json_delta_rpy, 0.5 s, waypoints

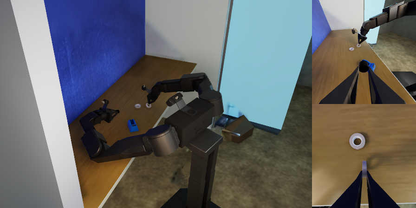R 701 -325 51, 40 12 -91, 30 -95 0, 10. L 652 40 180, 0 -96 -27, -100 0 0, 22. Base. Camera -512 926 1230, 56 -61 -56, -74 -68 0

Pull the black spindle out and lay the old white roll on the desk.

{"right": {"position": {"x": 1.1, "y": 4.4, "z": -1.4}, "rotation": {"roll": 0.0, "pitch": 0.2, "yaw": 0.4}, "grip": 0.40}, "left": {"position": {"x": -0.3, "y": -0.4, "z": 0.0}, "grip": 0.00}}
